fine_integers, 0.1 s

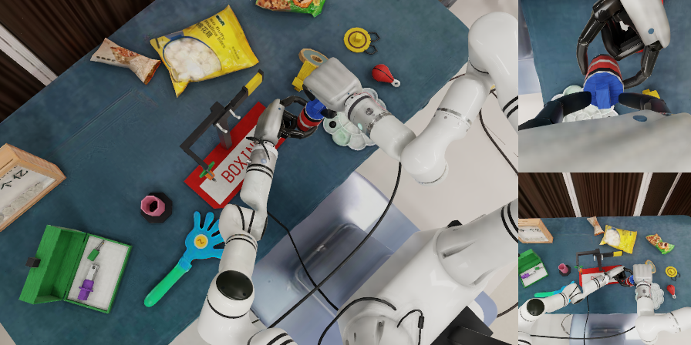R 394 -161 175, 2 14 -99, 100 -9 0, 30, tips 1 99 120, -13 126 147, -18 69 92, -34 75 80, -51 77 69. L 393 -147 119, -52 -83 -20, 86 -50 -13, 50, tips 0 91 126, 16 135 147, 20 69 88, 37 74 78, 53 77 69. Camera 256 158 1052, 13 -14 -98, -69 -73 1
39395,-16124,17518,-22491,-20504,-1668,2997,122,9924,11987,-1267,12619,14687,-1792,6945,9235,-3434,7471,8036,-5054,7690,6907,39323,-14742,11853,17504,11271,-15423,4990,1,9143,12584,1636,13522,14720,2047,6871,8759,3712,7396,7794,5315,7747,6918

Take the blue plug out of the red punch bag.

39296,-16087,16884,-22473,-20517,-1635,2815,114,9890,12036,-1266,12688,14699,-1791,6945,9235,-3434,7471,8036,-5054,7690,6907,39317,-14734,11844,17498,11275,-15427,0,4,9127,12601,1638,13486,14718,2047,6871,8759,3712,7396,7794,5315,7747,6918
